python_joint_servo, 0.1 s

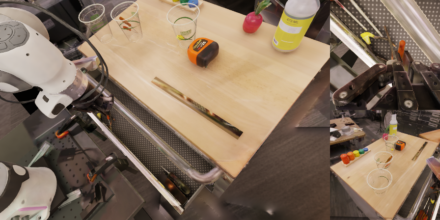R joints -63 -66 100 -167 100 116 79, 300 45 -47, 6 8 -99, 76 -65 0, 9. Camera 320 -372 451, 20 46 -86, 71 -68 -20
arm.servo_j([-1.105, -1.150, 1.745, -2.908, 1.740, 2.022, 1.374])
arm.gripper.move(0.009)

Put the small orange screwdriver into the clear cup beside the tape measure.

arm.servo_j([-1.092, -1.149, 1.744, -2.917, 1.743, 2.023, 1.377])
arm.gripper.move(0.000)
